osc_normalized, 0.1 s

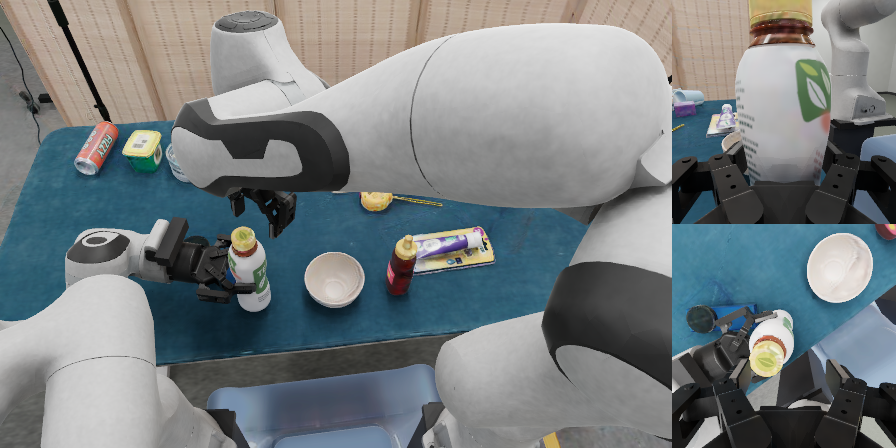R 280 107 274, -4 9 -100, -59 -80 -5, 66. L 282 131 113, -18 -98 -3, -98 18 1, 56. Camera -200 0 871, 62 -3 -79, -4 -100 0

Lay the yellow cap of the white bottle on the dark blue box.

[-0.003, 0.031, 0.000, -0.017, -0.005, 0.014, -0.56, 0.000, -0.001, -0.005, 0.000, 0.000, 0.000, 0.60]
